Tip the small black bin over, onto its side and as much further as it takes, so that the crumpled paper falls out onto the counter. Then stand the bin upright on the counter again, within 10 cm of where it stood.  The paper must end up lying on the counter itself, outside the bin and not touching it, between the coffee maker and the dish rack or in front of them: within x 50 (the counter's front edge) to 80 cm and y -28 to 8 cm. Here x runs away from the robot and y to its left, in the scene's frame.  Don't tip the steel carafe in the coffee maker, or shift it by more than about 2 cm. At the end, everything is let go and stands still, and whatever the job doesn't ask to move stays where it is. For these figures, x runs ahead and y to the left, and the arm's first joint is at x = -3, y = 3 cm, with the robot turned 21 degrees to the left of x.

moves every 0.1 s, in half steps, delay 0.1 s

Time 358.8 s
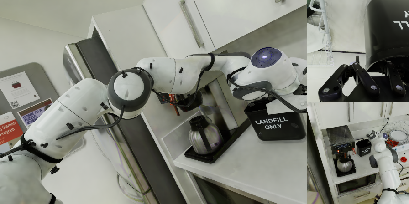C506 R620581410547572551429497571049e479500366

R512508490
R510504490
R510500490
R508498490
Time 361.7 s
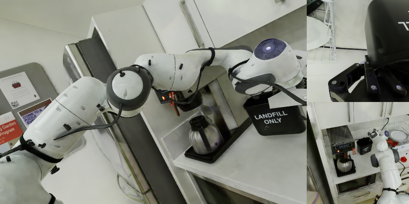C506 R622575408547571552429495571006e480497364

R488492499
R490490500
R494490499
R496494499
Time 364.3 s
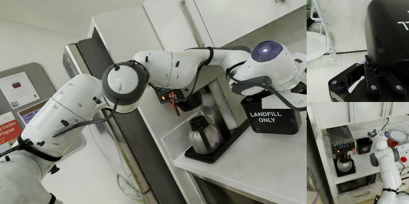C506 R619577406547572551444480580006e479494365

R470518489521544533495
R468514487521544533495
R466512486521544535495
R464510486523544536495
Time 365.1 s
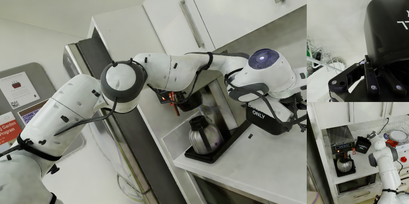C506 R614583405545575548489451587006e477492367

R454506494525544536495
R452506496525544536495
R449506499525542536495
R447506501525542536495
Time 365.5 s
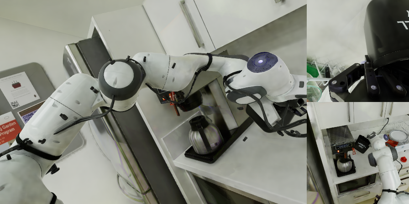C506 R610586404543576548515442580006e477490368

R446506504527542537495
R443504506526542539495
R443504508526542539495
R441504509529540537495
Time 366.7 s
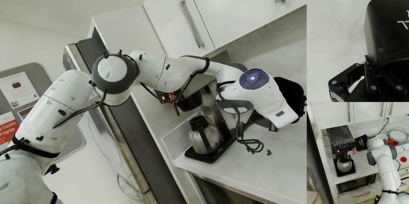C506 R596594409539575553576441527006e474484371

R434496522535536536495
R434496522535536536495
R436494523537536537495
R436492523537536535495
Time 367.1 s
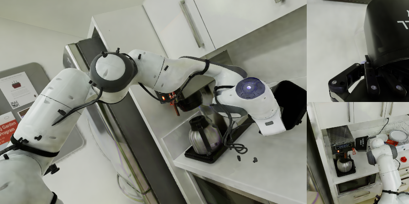C506 R590596412538573557587451504006e473482370

R436490523540536533495
R436488523540534533495
R436484523540534531495
R438482523542532532495
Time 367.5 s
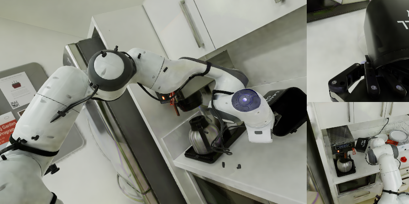C506 R586598414540568561591462483006e473480369

R437478525543532530495
R437476525545530528495
R437472525545530526495
R437470525548530525495
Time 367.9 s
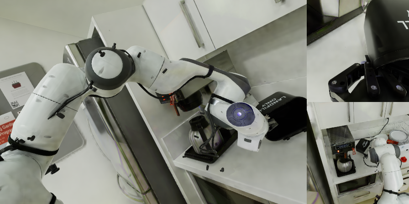C506 R580599418544560567589481459006e473478366

R438464523549528521495
R436462523549526517495
R438458521547522510495
R443458518544518506495
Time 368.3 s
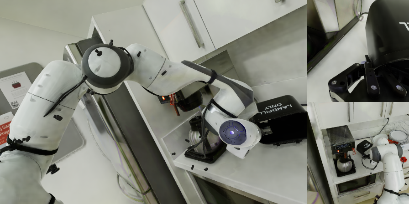C506 R575598420550548572582500442006e473475363

R447458517536514504495
R452466512526508504495
R454470512522506503495
R454472514522506501495
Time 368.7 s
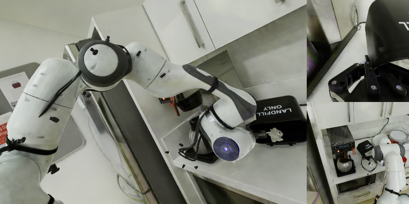C506 R572595421556538574577509437006e473474360

R451472516525506499495
R451474516525506497495
R454476514521504498495
R459478511515502499495
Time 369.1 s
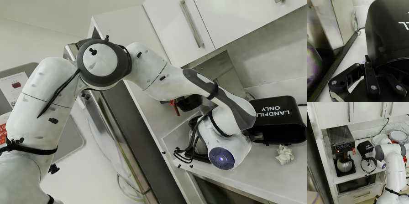C506 R570593423560529575574514435006e473474359

R463480510510498502495
R467482509506498501495
R469482510505498503495
R469484510505496503495
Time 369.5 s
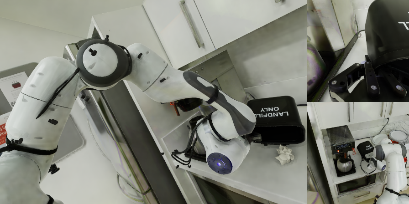C506 R569593423561527574574515434006e474473358

R467484509505496503495
R472484506
R479486504
R490490500
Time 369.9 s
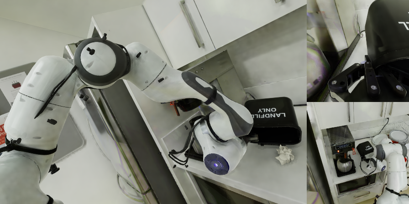C506 R566592424560526575574518435006e473472358

R496492499
R502496500
hold
R503502503
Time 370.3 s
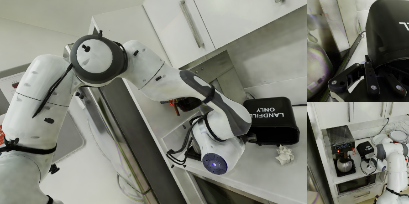C506 R565591424560526576575517436006e472471357

R503504503
R503504503
R504504501
R504504501
R504504501
R504504501
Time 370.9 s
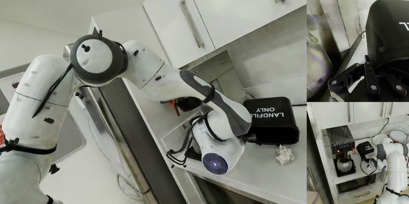C506 R565590424559526576575518436006e472471357

R504504501
R504504501
R504504501
R504504501
R504504501
R502504500
R502504500
hold
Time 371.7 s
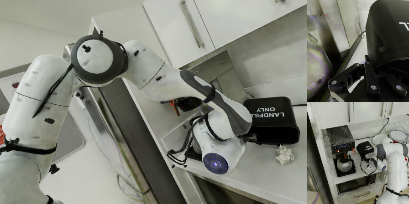C506 R565591424559526576575518436006e473471357

hold
hold
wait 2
R510506494483494502495
R521512488471486504495
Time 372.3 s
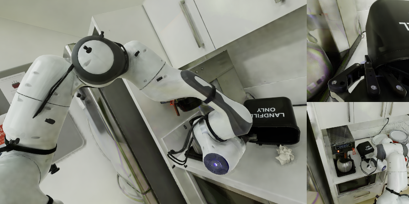C506 R566591424559527576575517436006e473471357

R534516485458482503495
R540512486452478502495
R541512489451476497495
R539512490450474493495
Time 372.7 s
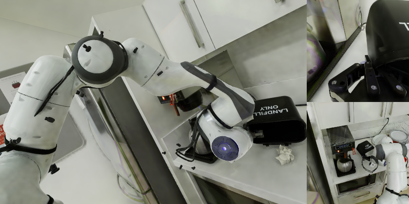C506 R570593421549544575582505443006e472471359

R539512488454474488495
R542516487454472486495
R542516485457472482495
R544514485457470480495
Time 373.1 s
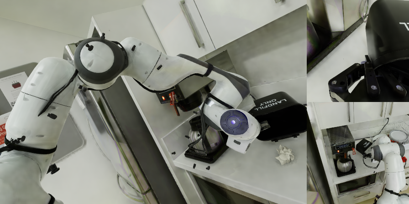C506 R576594418541557571590487458006e472472362

R544508485460470477495
R544504485462470475495
R546500486463470473495
R546498486463468471495
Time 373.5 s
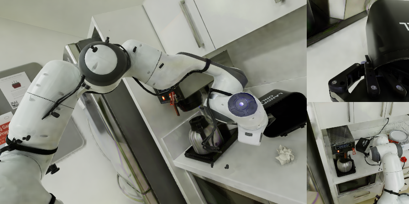C506 R581594416537566566593471477006e472475365

R546496486464466469495
R545496483464464469495
R545494483466464468495
R547492484467464466495
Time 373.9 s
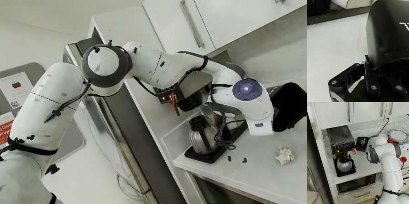C506 R587592413535572560590457500006e472477367

R547490484468462466495
R547488484468462466495
R546488486468462466495
R546486486471462465495
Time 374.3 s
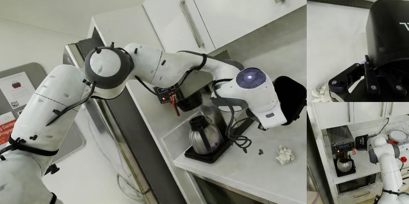C506 R593590410535575556581445523006e473479368

R546486488471460465495
R546486486471460465495
R546486486471460465495
R546486488473460465495
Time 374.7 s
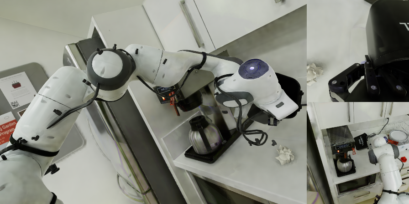C506 R598587408536577552564439546006e474481368

R545486490473460465495
R545484490473460465495
R545484490473460465495
R545484490473460465495
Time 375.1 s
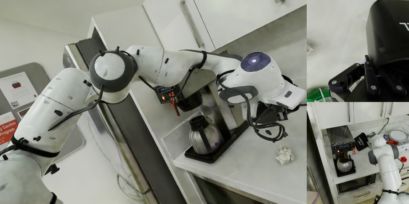C506 R604584407538578549543438565006e474484368

R545484490475458466495
R545484491475458464495
R545484491477458464495
R544484493477458464495
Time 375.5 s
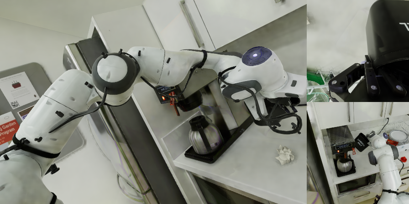C506 R608581406540578548519442579006e475486368

R542484497477458464495
R539484500477458464495
R538484502477458464495
R538486504479458465495
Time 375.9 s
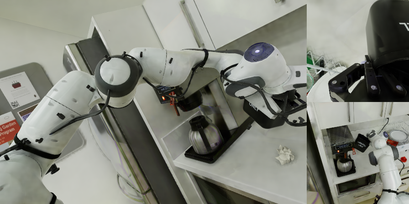C506 R612579406543577547493451587006e477488367

R536486506479458465495
R536488506479458465495
R536490506479458465495
R534492505479458465495
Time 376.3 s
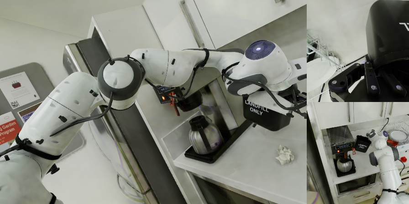C506 R616577407544576547467464588006e478491366

R533496507481456465495
R531500507481456465495
R530506505481456465495
R528512504481456465495
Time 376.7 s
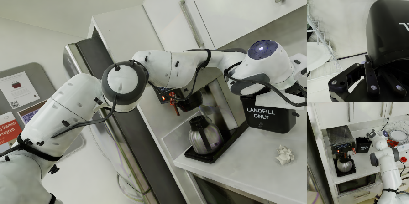C506 R618577408545575549447478582006e479494365

R524516503488466473495
R521516505492476480495
R518516504497484485495
R515516505498488489495
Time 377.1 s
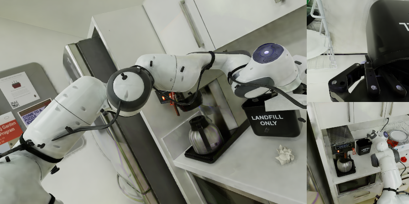C506 R620580408545574550433491573006e480498363

R515514505498490489495
R514510503500492492495
R514504503502494492495
R512500501501496494495
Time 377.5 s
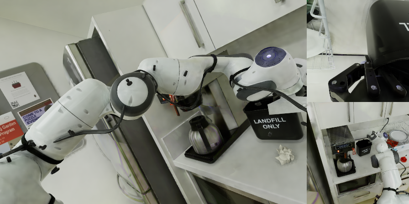C506 R620582409545573551430494572006e481501363

R510500500501496494495
R508500500501496494495
R508500500
R506500499
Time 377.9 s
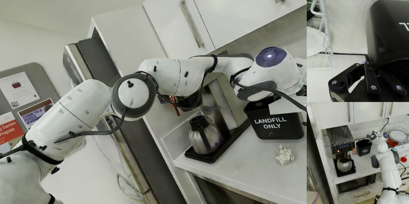C506 R621582409546573551429495571006e481502363

R504502499
hold
hold
hold
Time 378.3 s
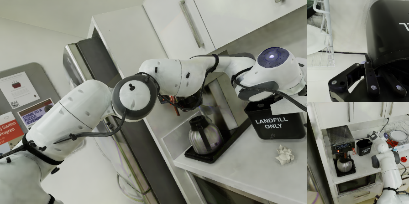C506 R622582408546572552429495570006e481503362

hold
hold
hold
hold
hold
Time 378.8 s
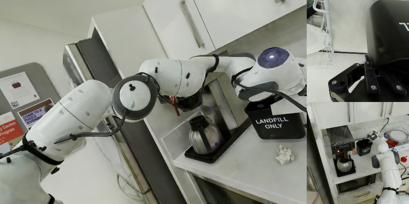C506 R622582408547572552429495570006e481503362

hold
R498504502500500502540
R498504502500500502540
R498502502500500502540
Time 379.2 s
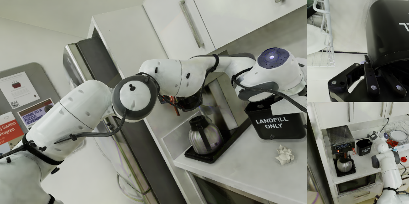C506 R622583409546572552429495570017e481503362

R500498500500500500532
R496464491500500500523
R490438481500500500514
R470410467492502507506
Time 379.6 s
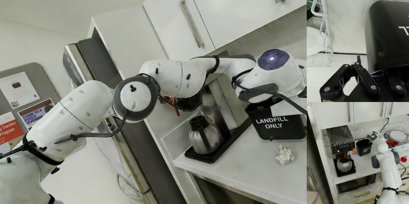C506 R622582409547571552429495570050e481501362

R449394454482502515500
R422402446477502522500
R399418445476502525500
R386438442477504528500
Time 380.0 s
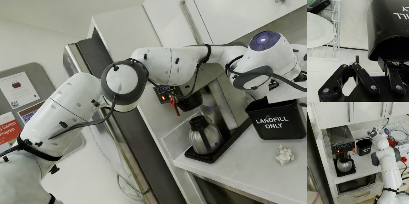C506 R620567404546576546429500571049e477489364

R375456437479504528500
R369464434482504527500
R367468436484504525500
R365468435487504524500
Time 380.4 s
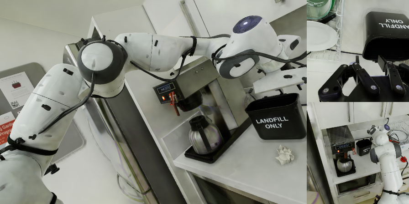C506 R610562398541582539430502571049e472475366

R362470439489504522500
R365470442489504522500
R385478454492504519500
R396480459494504517500
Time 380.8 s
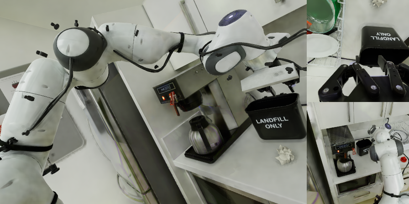C506 R597557391537587532430503572049e463462366

R405486465497504516500
R414488465495504513500
R421488466495504513500
R428488472497504512500
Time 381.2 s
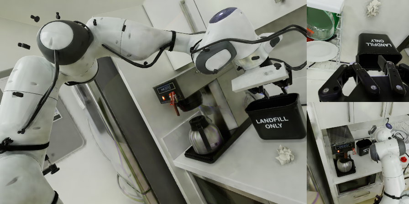C506 R590556388534589530431502572049e459456365

R436490476498504510500
R440490476498504510500
R442492475498504510500
R444492475498504510500
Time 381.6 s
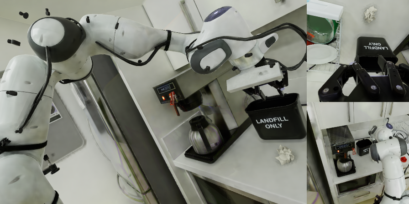C506 R586555386533590529431502572049e456453364

R447492478498504508500
R453492481498502508500
R458494485498502508500
R462494486499504506500
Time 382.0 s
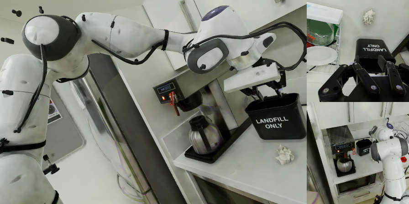C506 R584554385532590529431502572049e454451363

R464496486499504506500
R464498486499504506500
R470496489499502506500
R477498491
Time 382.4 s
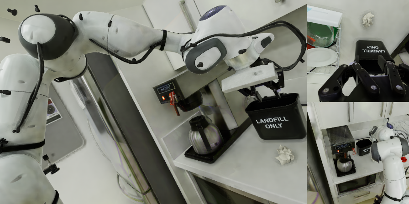C506 R581554384531591528431501573049e453450363

R487498495
R494502499
hold
R503504503
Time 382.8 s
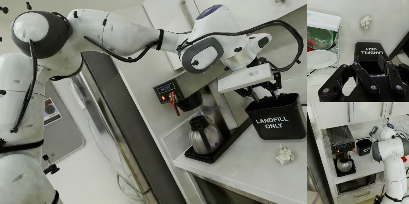C506 R579553383530591527432500573049e451448362

R503502503
R504502501
R506502501
R506502499
R506502499
R506502499
R506502501
R506502501
R506502501
R506502499
R504502499
hold
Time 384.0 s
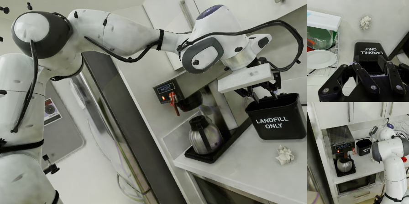C506 R579554384529592527431500573049e452449362

hold
hold
hold
hold
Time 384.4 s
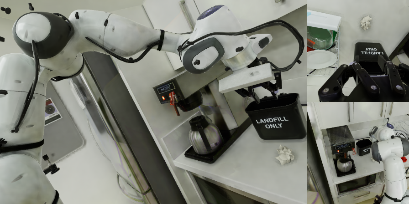C506 R579554384529592527431501573049e452449362

hold
hold
hold
hold
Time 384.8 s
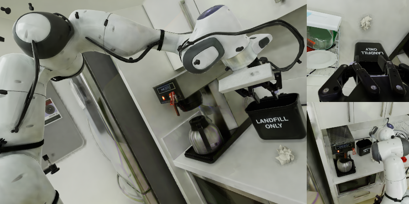C506 R579554383529592527431501573049e452449362

hold
hold
hold
hold
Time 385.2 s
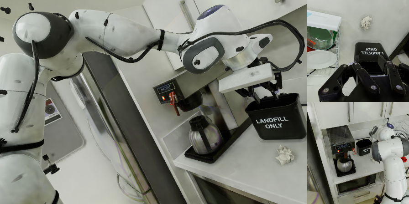C506 R579554383529592527431501573049e452449362

hold
hold
